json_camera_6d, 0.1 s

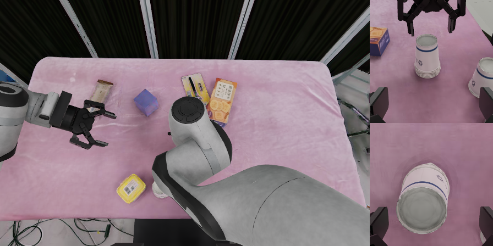R 8 90 753, 1 36 93, 0 93 -36, 85. L -237 23 685, 85 32 42, -16 92 -36, 85. Camera 863, 1 -37 -93
{"right": {"position": [0.008, 0.090, 0.753], "rotation": [1.000, 0.001, -0.006, -0.003, 0.933, -0.360], "gripper": 0.085}, "left": {"position": [-0.237, 0.023, 0.685], "rotation": [0.499, -0.240, -0.833, -0.163, 0.918, -0.362], "gripper": 0.085}}

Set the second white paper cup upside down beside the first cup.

{"right": {"position": [0.006, 0.083, 0.770], "rotation": [1.000, -0.006, 0.004, 0.008, 0.929, -0.369], "gripper": 0.085}, "left": {"position": [-0.237, 0.023, 0.685], "rotation": [0.499, -0.239, -0.833, -0.163, 0.918, -0.361], "gripper": 0.085}}
